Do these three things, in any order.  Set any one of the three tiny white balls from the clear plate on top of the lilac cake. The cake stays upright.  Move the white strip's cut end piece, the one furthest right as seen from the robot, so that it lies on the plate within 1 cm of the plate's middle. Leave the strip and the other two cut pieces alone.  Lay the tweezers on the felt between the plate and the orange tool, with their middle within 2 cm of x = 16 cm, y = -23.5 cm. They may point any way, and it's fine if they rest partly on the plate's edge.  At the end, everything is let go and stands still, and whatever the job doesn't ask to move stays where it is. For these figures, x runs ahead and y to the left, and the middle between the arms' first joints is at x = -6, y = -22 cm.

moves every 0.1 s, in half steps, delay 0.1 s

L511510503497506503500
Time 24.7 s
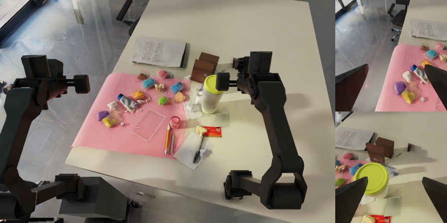C559 R567642370504567574600497497086 L411643367503565576600498497087

L540538513484520509500
L582576521470540518500
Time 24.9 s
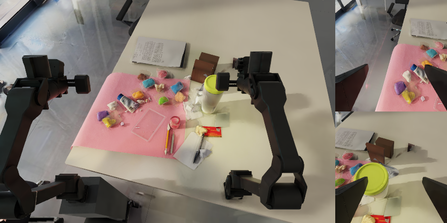C559 R567642370504567574600497497086 L413645368505567574600500494087

L620610518458558527500
L649634501452574533500
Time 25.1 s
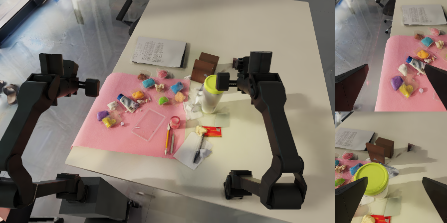C559 R567642370504567574600497497086 L422653370511576564597505478087

L662650476449586538500
L664654448448592543500
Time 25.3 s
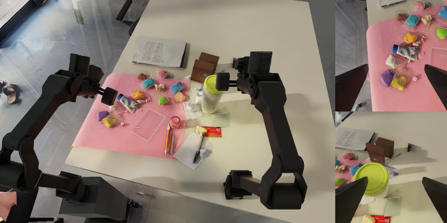C559 R567642370504567574600497497086 L437667369516588546586510451087

L652650422450594542500
L628638407455588539500
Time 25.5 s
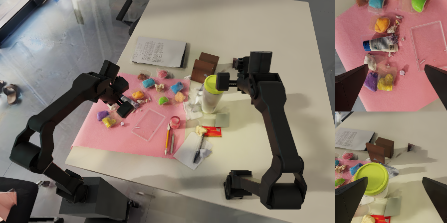C559 R567642370504567574600497497086 L453683363514596523564509424087

L597616406462576532500
L565588420472558525500
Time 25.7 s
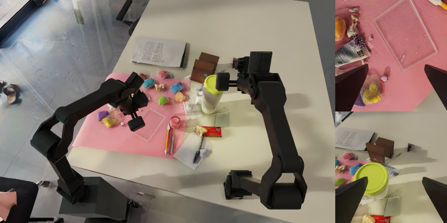C559 R567642370504567574600497497086 L465696353506600505537503407087

L537552449484536515500
L515520481494514506500
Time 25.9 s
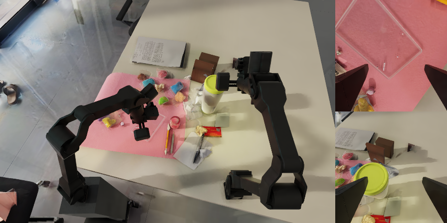C559 R567642370504567574600497497086 L470703346499600496520496402087

L503502497
hold
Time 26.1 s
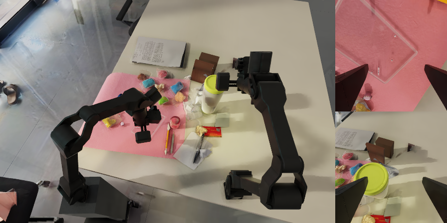C559 R567642370504567574600497497086 L471705345497600494516495401087

hold
hold
L499510502500500500460
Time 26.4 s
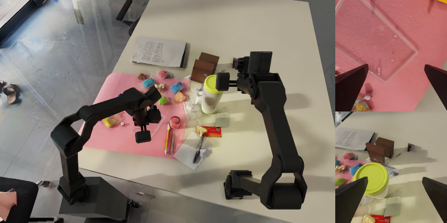C559 R567642370504567574600497497086 L471705345497600494516495401087

L497518505500502500460
L498522507502504499460
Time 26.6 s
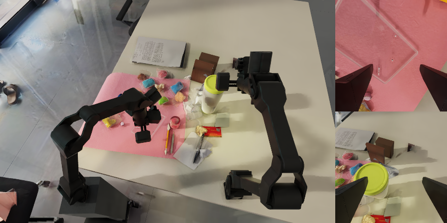C559 R567642370504567574600497497086 L471706345497600494516495401061

L498520507502502499461
L497516505500502500483
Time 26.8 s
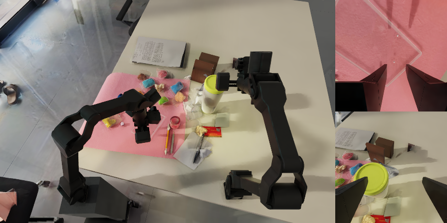C559 R567642370504567574600497497086 L471708346497600494515495401023

L499514502500502500495
L499514502500502500507
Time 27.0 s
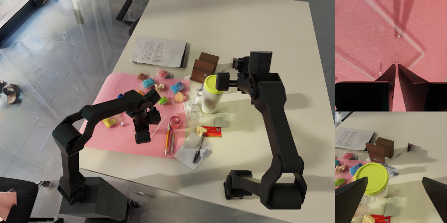C559 R567642370504567574600497497086 L470709346497600494515495401009

L499516502
L499512502
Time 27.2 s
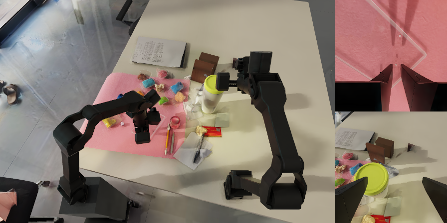C559 R567642370504567574600497497086 L470711346497600495514495401012

L500510500
L500508500
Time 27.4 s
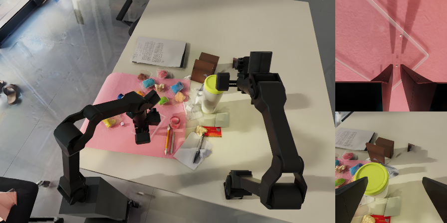C559 R567642370504567574600497497086 L470712346497600495514495401011

L500508500
L501506502
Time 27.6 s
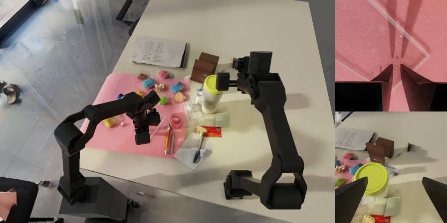C559 R567642370504567574600497497086 L470713346497600495514495401011

L498504501
L501500502502500499489
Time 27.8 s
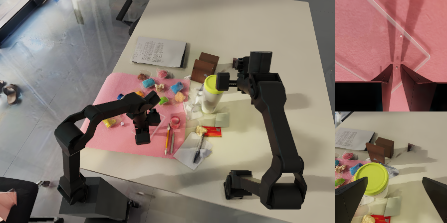C559 R567642370504567574600497497086 L470713346497600495514495401011

L500500500502500501489
hold
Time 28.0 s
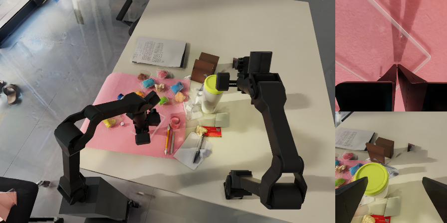C559 R567642370504567574600497497086 L470713346497600495514495401001

hold
hold
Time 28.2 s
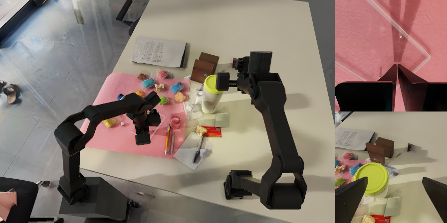C559 R567642370504567574600497497086 L470713346497600495514496401000

L500492500
L500486500
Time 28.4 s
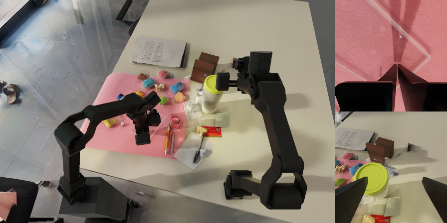C559 R567642370504567574600497497086 L470713346497600495514496401000

L501478502
L498474501
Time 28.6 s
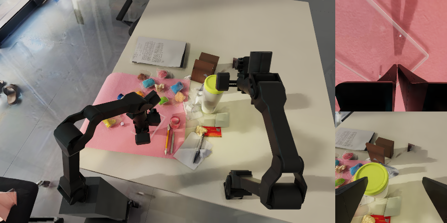C559 R567642370504567574600497497086 L470711346497600495514495401000

L498484501
L500494500
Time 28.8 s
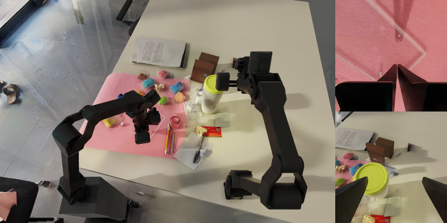C559 R567642370504567574600497497086 L470709346497600495514495401000

hold
hold
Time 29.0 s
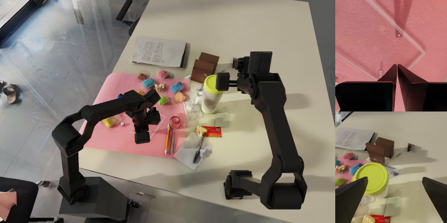C559 R567642370504567574600497497086 L470709346497600495514495401000

L486498510
L449492530500498500500
L404484548500494500500
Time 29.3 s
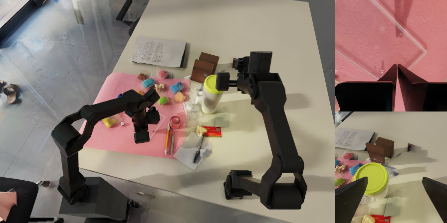C559 R567642370504567574600497497086 L468709347497600495515496401000

L380482551500492500500
L384482539500494500500
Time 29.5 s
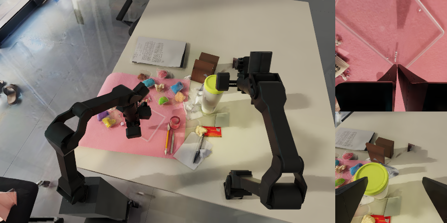C559 R567642370504567574600497497086 L457707353497600495517496402000

L422488524
L469494507
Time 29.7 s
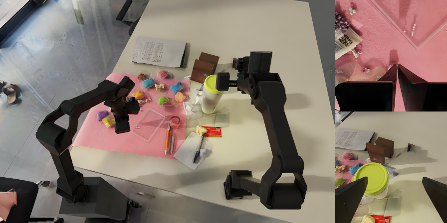C559 R567642370504567574600497497086 L446705356497600495519496402000

L496498501
hold
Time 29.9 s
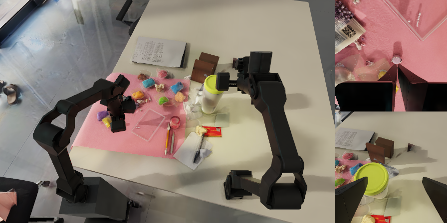C559 R567642370504567574600497497086 L444705357497600495519495402000

hold
hold
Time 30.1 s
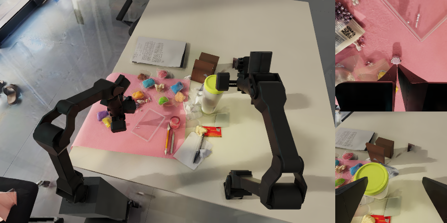C559 R567642370504567574600497497086 L444705357497600495518495402000

hold
L498508499
L499516498
L500514500
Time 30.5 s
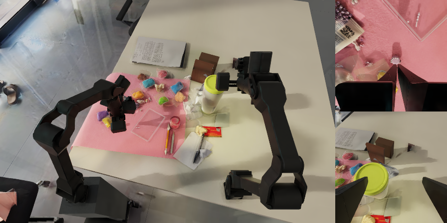C559 R567642370504567574600497497086 L444706356497600495518495402000

L500514500
L500514500
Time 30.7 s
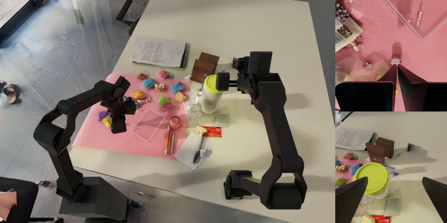C559 R567642370504567574600497497086 L444707356498600495519495402000

L500514500
L501510502
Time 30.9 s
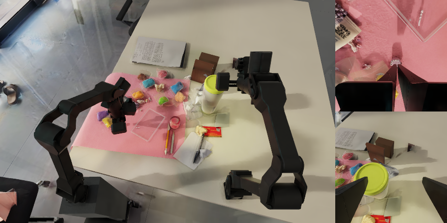C559 R567642370504567574600497497086 L444709356497600495519495402000

L500510500
L501510502
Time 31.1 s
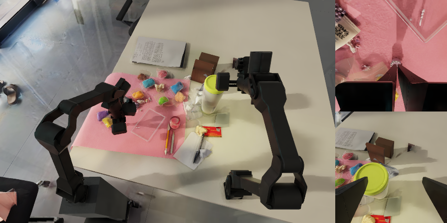C559 R567642370504567574600497497086 L444710356498600495519495402000

L501506502
L501504502
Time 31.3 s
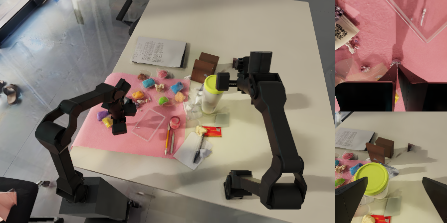C559 R567642370504567574600497497086 L444711356497600495519495402000

L500502500
L500502500501498502514
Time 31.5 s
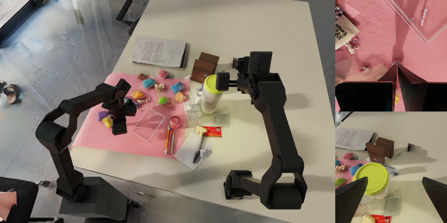C559 R567642370504567574600497497086 L444711356498600495519495402000

L500502500501498502508
L501500502500500500507
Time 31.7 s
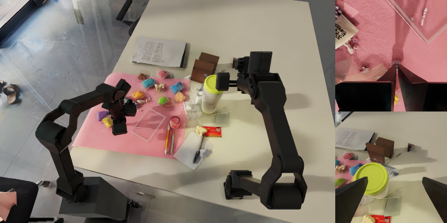C559 R567642370504567574600497497086 L444711356497600495519495402008

L498500501500500500495
L500500500500500500507
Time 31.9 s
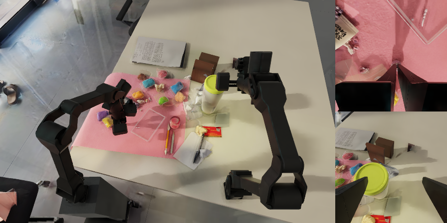C559 R567642370504567574600497497086 L444711356497600495519495402005

hold
hold
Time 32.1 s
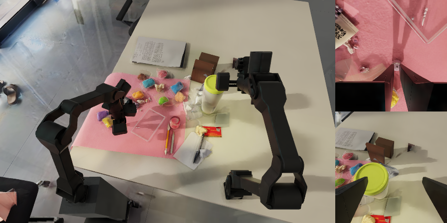C559 R567642370504567574600497497086 L444711356497600495519495402008

hold
L500494500
L500488500
L499480498500500500506
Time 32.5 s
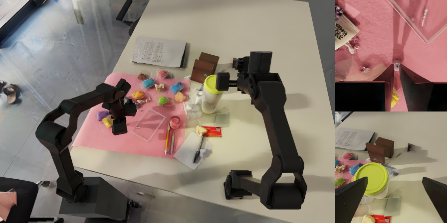C559 R567642370504567574600497497086 L444710357497600495519496402008

L499478498500500500506
L500484500500500500505
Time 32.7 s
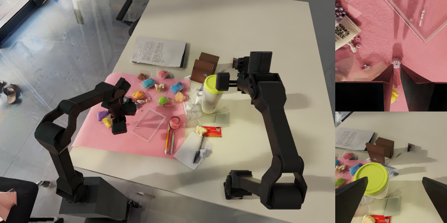C559 R567642370504567574600497497086 L444708356497600495519496402012

L498496501
hold
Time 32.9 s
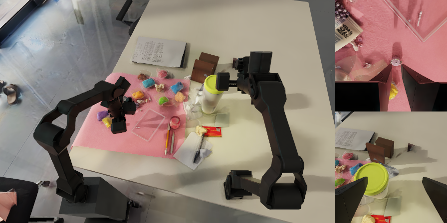C559 R567642370504567574600497497086 L444707356497600495519496402014

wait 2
L529504498500506500500
L593514489500516500500
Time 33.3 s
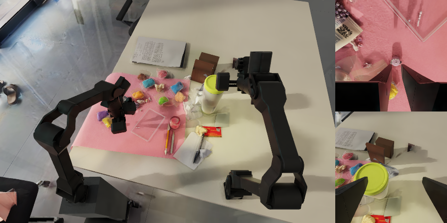C559 R567642370504567574600497497086 L445707356497600495519496402014

L642522473500524500500
L623520471500522500500
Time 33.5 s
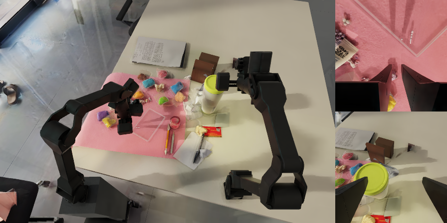C559 R567642370504567574600497497086 L455709355497600495512496401014

L558510484500510500500
L510502497
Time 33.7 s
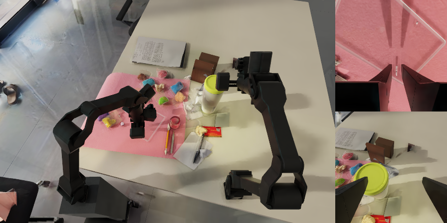C559 R567642370504567574600497497086 L466711352496600495505495400014

hold
hold
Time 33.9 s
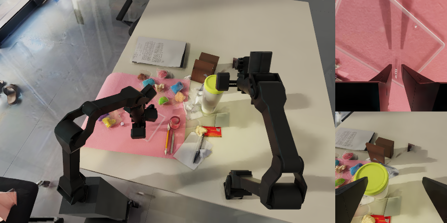C559 R567642370504567574600497497086 L467711352496600495505495400014

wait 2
L500504500
L500508500
L500508500
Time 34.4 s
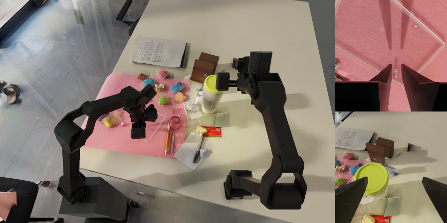C559 R567642370504567574600497497086 L467711352496600495505495400014

L500508500
L500508500
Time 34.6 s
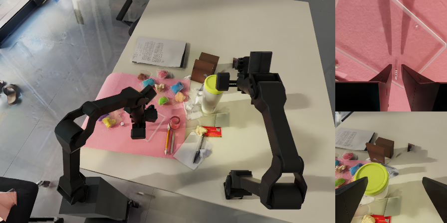C559 R567642370504567574600497497086 L467712352496600495505495400014

L500506500
L500504500
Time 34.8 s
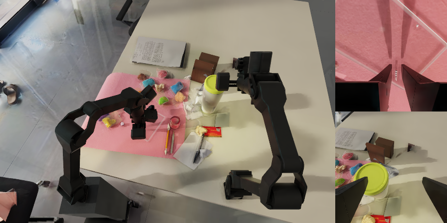C559 R567642370504567574600497497086 L467713352496600495505495400014

hold
hold
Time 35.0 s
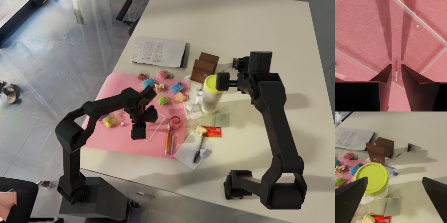C559 R567642370504567574600497497086 L467713352496600495505495400014

L500502500500500500495
L500502500500500500495
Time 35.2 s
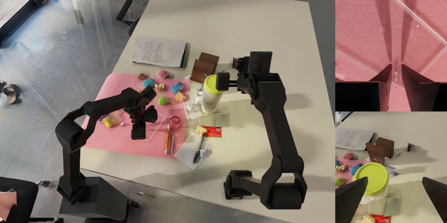C559 R567642370504567574600497497086 L467713352496600495505495400013

L500502500500500500495
L500500500500500500496
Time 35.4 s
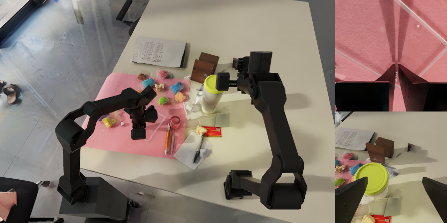C559 R567642370504567574600497497086 L467713352496600495505496400005

L500500500500500500495
hold
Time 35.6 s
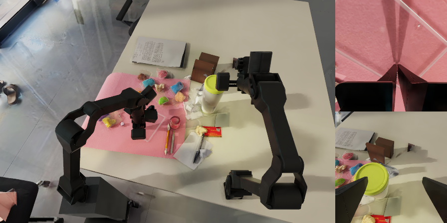C559 R567642370504567574600497497086 L467713352496600495505496400000

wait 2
L500494500500500500506
L500490500
